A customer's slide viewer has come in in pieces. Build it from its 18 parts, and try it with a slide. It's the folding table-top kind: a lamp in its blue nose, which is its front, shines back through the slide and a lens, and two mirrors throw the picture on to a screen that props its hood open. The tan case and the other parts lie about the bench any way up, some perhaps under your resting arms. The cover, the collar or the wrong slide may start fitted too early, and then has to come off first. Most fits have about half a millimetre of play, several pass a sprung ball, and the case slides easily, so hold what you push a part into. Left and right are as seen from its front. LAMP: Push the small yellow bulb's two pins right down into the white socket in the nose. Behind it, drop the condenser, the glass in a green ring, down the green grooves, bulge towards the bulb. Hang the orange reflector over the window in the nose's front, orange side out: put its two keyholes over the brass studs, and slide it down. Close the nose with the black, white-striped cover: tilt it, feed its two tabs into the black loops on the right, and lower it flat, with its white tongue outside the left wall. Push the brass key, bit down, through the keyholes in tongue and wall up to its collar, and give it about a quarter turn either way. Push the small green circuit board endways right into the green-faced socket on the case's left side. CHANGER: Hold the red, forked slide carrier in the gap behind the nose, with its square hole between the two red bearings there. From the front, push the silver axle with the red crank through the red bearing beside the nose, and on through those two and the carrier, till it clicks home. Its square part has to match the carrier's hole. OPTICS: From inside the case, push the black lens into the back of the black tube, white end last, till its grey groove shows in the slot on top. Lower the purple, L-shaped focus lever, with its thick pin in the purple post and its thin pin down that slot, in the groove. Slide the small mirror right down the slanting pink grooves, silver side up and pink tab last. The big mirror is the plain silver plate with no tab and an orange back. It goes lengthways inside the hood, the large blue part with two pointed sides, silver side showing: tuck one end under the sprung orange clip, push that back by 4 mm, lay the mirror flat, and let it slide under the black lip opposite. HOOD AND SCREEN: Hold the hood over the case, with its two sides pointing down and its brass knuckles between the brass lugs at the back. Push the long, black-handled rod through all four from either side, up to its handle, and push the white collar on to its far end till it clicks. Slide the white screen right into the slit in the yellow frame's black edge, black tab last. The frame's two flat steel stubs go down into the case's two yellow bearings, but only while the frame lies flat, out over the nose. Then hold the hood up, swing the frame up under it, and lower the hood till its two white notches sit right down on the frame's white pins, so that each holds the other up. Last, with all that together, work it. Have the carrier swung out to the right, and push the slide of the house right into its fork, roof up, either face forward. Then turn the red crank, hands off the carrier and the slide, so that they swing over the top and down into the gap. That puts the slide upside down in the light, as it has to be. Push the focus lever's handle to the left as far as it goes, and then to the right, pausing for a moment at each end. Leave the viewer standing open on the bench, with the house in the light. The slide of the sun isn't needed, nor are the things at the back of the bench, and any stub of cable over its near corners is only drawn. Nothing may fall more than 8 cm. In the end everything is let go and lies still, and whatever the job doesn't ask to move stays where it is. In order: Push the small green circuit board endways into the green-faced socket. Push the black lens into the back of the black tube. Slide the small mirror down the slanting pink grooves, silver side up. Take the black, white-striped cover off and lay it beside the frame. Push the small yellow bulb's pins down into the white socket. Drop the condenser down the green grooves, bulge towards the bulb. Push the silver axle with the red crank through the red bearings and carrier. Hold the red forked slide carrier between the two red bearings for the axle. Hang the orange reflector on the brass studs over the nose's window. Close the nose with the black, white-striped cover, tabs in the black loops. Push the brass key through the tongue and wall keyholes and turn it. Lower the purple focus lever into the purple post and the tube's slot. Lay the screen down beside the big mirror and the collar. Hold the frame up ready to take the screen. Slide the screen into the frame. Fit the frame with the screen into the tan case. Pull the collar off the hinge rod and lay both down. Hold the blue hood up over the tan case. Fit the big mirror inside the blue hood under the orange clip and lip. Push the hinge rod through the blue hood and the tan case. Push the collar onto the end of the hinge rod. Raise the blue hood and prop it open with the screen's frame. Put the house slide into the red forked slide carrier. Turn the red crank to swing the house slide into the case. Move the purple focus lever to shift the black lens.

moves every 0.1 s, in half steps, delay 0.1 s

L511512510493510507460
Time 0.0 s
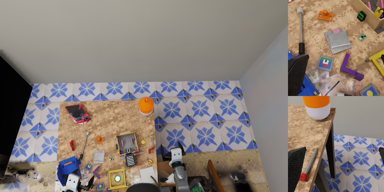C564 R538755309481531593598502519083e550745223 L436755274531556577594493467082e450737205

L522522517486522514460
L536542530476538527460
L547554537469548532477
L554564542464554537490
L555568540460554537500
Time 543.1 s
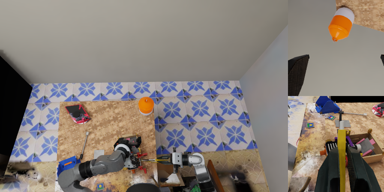C564 R520738285404528502499489599008e575731240 L491724308528568568407536502081e434702263

R487480516571462486493e501482549
R487478520571464486493e502476553
R482482526571466486493
R477486533572468488493
R468502540572470488493
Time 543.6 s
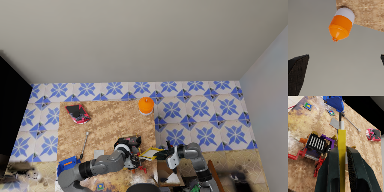C564 R516732289408539492468441574008e573728252 L491724308528568568407536502081e434702263

R461514545572472488493e471486558
R457528544564476489493e470486550
R458536540556482490493
R463532531539488496493
R474524528529494496493
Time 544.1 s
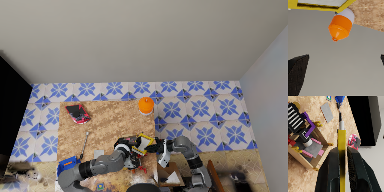C564 R506735297413548495453417531008e566727263 L491724308528568568407536502081e434702262

R489512521516498498493 L499502492490492482460e490496486
R498504514508500499493 L496504483479482465460e483500475
R503498508 L494508475467472447467
R501494506 L498506471465470438486
R501494506 L498500471465466434495
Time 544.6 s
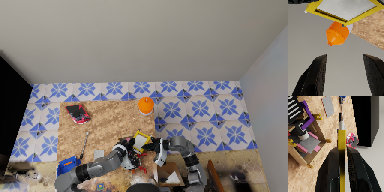C564 R503738299414551497450416521008e562728265 L489726305535571562417554484038e431703258

R501494506 L498500471465466434500
R501494506 L498502471463466434500
R501494506 L498502473463468434500
R501494506 L500500474465468434500e484520445
R501494506 L500500474467468435500e488524444
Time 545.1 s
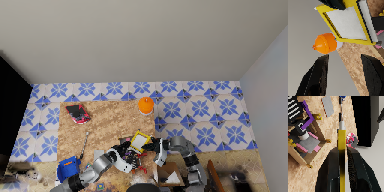C564 R503738299414550497450416521008e562728265 L488729299553567553460574446035e426705247

R501496504 L500496476469468433500
R501498504 L498494475469468435500
R502498502 L500496476469468435500
R502498502 L500496476469468435500
R502498502 L498502475467468437500
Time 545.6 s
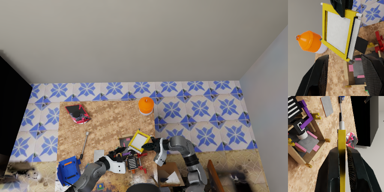C564 R503738299414550498451416521008e562728265 L486733294568551553514561422035e425713233

R502498502 L496506473467470437500
L498512471465470436500
R502498502 L498514469465470436500
R502498502 L496516471463470438500
L496518469463470436500e534514432
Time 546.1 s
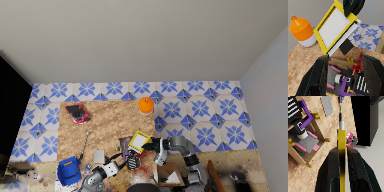C564 R503737299414550498451416521008e562728265 L484736288573532561557521421035e431723218

L499520467463472436500e536510436
L501522466461472434500
L503520468463472434500
L503522468463472434500
L504518472469478447500
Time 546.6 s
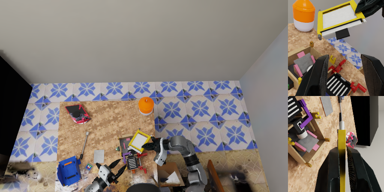C564 R503737299413550498451416521008e562728265 L481742284567517572573470439035e439727205

L505514477476484458500
L509504483487494476500
L510500487494498485500
L512494488497502492500
L512494490497502493500
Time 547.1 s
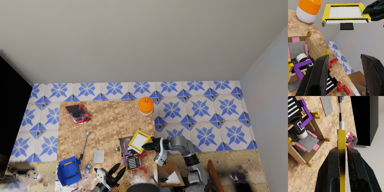C564 R503737299413550498451416521008e562728265 L481745281562512577570448451035e444728201

L510494489499502494500
L512494490
L512494490
L510496489
L510496489
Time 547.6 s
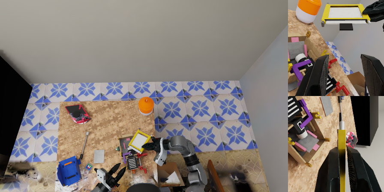C564 R503737300413550498451416521008e562728265 L481745281562512577570448451035e444728200

L510496489
L510496489
L510496489
L509496491
L509494495
L504496499
hold
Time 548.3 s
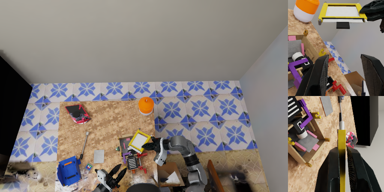C564 R503737300413550498451416521008e562728265 L482744280563511577569446451035e444727200

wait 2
L510498514502502502500
L518496527
L519500523502504502500
L517502521
L515502520
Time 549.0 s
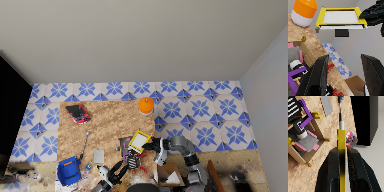C564 R503737299413550498451416521008e562728265 L484743284564510577569448450035e444731204

L515502522498500498500
L512504518
L508504513
L507504509
L505502509
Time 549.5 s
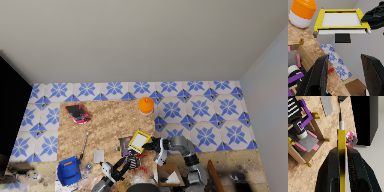C564 R503737300413550498451416521008e562728265 L487743288564510576569448449035e444734208

L507500509496500497500
L506500511
L508500511
L507500509
L503502505
